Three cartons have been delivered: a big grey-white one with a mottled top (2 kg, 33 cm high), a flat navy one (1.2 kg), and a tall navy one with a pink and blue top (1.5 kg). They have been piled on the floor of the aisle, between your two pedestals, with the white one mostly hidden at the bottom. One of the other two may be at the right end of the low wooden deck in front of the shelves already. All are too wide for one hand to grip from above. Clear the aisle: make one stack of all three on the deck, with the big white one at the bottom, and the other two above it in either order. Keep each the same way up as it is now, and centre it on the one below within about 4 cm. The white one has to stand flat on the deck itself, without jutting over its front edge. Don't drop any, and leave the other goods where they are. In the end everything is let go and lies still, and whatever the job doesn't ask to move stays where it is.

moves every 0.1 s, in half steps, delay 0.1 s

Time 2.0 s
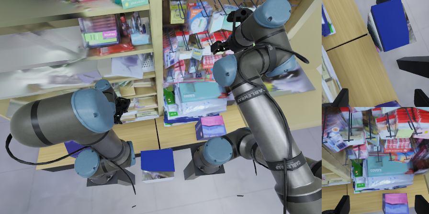C562 R568636389496587549600502505088 L437748358515597483470488405087

L524538450494530497500
L514524467496518498500
L507510487498508500500
L502502496
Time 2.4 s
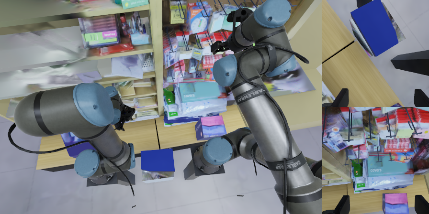C562 R568636389496587549600502505088 L441755350513597477454486412087

hold
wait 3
R494508501
R475528505494500499500
R451558511486498500500
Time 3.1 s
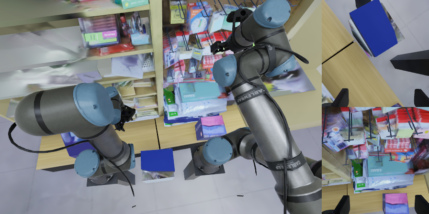C562 R567637390496587549600502506088 L441755349513596477453486413087

R422590514478498500500
R397622507474498497500
R378646495471498493500
R368666475467498486500
